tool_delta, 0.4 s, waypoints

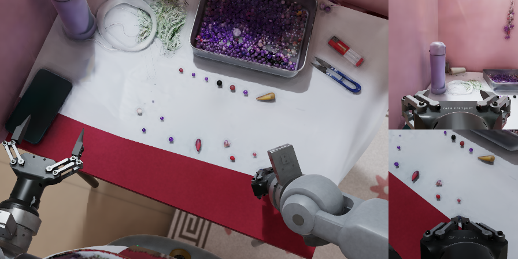R 140 1135 211, -13 92 36, 94 0 34, 8. L -254 991 278, 24 22 94, 97 0 -25, 102. Camera 1147, 0 97 26, 100 0 0

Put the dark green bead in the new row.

R508500486500501500494 L499500500500500500500
